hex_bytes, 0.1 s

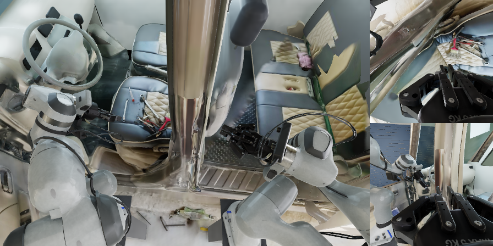R 147 632 332, -89 -2 46, 46 8 89, 18. L -277 820 487, 61 76 22, -71 41 57, 12. Camera 1215, 2 87 49, 100 -2 0

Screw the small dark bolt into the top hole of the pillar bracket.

8137CF81081E8017F9CC47CF74879D84B7C7844FF9
